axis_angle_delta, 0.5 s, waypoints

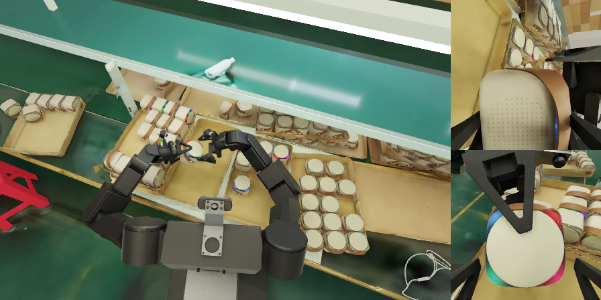R 436 103 302, -7 89 -45, 100 8 1, 99. L 426 165 292, 39 -79 -48, 5 -50 86, 72. Camera -130 -40 1279, 50 3 -86, 6 -100 0

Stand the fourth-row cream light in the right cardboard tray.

right position: -0.4 1.8 -1.5; rotation: -0.77 0.63 -0.07 1.0; gripper: 10.0
left position: 0.0 0.0 0.0; gripper: 3.1
